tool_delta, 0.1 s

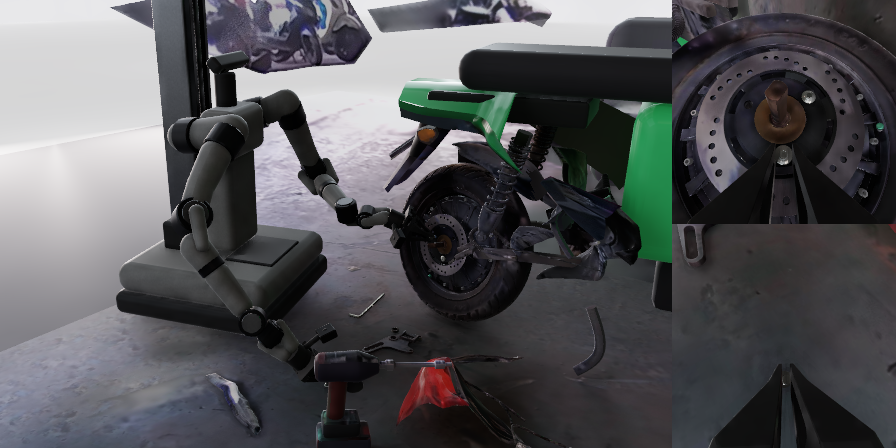R -21 927 1425, 66 71 25, 36 -1 -93, 7. L 270 697 1802, 91 41 -10, -38 89 23, 15. Camera 956, 0 34 94, 100 0 0

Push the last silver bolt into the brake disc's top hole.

R500500500500500500493 L497502503499499500496
